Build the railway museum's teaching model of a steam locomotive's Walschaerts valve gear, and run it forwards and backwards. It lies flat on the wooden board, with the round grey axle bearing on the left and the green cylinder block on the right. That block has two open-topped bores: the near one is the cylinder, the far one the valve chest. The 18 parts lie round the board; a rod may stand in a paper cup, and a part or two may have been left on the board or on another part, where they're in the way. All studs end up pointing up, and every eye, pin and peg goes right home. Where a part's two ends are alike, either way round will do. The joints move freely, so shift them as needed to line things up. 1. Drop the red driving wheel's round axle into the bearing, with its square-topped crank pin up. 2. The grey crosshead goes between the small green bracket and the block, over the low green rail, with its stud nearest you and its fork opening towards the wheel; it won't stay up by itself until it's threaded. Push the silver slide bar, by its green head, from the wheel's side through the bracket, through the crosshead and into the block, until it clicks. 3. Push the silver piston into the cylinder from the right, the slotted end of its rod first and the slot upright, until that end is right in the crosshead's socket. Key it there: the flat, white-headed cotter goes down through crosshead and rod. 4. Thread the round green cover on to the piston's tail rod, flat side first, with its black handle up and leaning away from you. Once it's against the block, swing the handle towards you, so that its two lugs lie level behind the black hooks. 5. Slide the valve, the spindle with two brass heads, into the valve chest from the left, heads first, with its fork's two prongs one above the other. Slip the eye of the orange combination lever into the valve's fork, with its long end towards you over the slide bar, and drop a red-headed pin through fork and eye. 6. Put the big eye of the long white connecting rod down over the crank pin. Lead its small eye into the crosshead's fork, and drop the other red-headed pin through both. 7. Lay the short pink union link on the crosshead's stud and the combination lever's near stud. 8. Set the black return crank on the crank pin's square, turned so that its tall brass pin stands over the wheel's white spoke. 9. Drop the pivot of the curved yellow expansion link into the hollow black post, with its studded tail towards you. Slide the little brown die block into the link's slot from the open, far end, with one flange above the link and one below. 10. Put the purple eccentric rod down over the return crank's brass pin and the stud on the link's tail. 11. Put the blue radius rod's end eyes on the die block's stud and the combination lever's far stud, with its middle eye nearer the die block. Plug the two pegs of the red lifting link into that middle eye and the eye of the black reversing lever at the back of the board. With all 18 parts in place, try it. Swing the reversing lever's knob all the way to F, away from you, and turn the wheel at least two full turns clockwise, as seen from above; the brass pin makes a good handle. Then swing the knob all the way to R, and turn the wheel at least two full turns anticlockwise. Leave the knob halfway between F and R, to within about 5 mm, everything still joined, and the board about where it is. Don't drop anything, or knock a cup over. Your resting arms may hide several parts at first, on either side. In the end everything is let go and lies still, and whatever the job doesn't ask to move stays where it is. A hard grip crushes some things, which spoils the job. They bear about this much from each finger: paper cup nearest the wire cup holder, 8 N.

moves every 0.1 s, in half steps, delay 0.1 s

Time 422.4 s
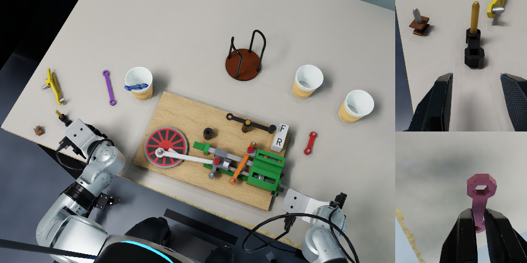C571 R567712276531590531540458582009e556655227 L417731328435548559567499574039e422702263

R377494543525516503492
R379492537504508498492
R385486541479498496493
R390494526453494496493
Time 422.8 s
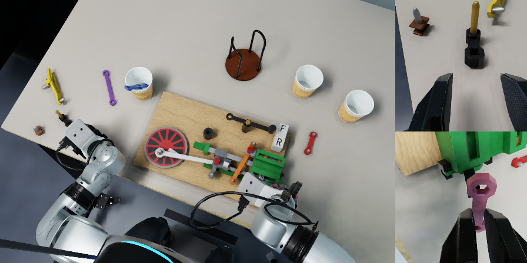C571 R540711287531589534540456580008e548655249 L417731328435548559567499574039e422702263

R395506529442490496493
R402520524438492496493
R406524539443490493493
R402530545446488494493
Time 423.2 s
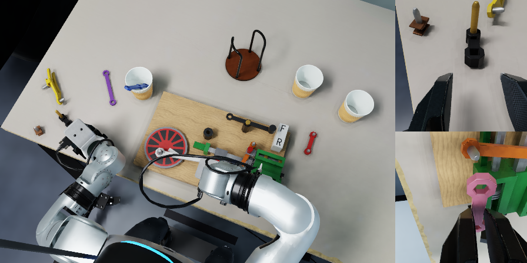C571 R521713291531595504532486594008e531650266 L417731328435548559567499574039e422702263

R449520534468494496493
R490504524490500498493
R513496510
R505496507
